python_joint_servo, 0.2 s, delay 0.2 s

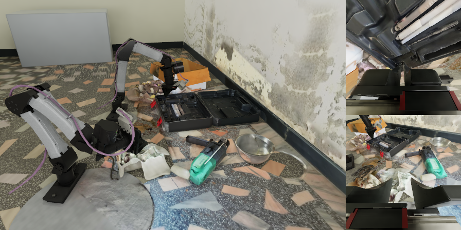R joints -7 67 23 27 -65 -12, 288 -192 178, 51 85 -12, 85 -52 -6, 56. L joints 22 101 76 -56 1 38, 295 449 94, 14 4 -99, -26 -96 -7, 6. Camera 523 -958 729, -12 87 -48, 99 13 0
right.servo_j([-0.118, 1.166, 0.405, 0.473, -1.132, -0.206])
right.gripper.move(0.056)
left.servo_j([0.386, 1.770, 1.324, -0.982, 0.020, 0.656])
left.gripper.move(0.006)

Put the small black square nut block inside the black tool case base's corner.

right.servo_j([0.035, 1.250, 0.463, 0.643, -1.143, -0.127])
right.gripper.move(0.057)
left.servo_j([0.498, 1.937, 1.469, -1.021, 0.008, 0.683])
left.gripper.move(0.000)
